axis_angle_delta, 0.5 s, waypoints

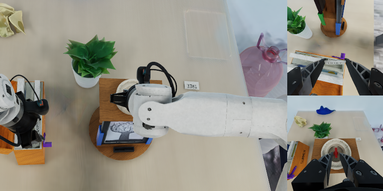R 461 3 282, 55 -4 -83, -6 -100 1, 19. L 413 257 192, 8 -38 -92, -98 -18 -1, 55. Camera 11 193 1170, 45 -21 -87, -9 -98 19

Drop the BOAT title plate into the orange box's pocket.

right position: 0.0 0.0 0.0; gripper: 2.0
left position: 0.3 1.1 -0.1; rotation: 0.26 0.17 -0.95 3.7; gripper: 1.4
